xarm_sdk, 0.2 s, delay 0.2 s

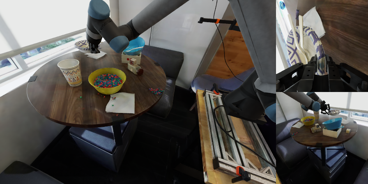R 838 -35 108, 56 -35 -75, -64 39 -66, 16. Camera 370 501 377, 21 -72 -66, -94 -34 8
arm.set_servo_cartesian([838.4, -35.4, 107.8, -138.6, -0.2, -121.9])
arm.set_gripper_position(164)

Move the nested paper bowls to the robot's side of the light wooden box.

arm.set_servo_cartesian([837.9, -35.9, 111.4, -138.4, -0.1, -121.9])
arm.set_gripper_position(165)
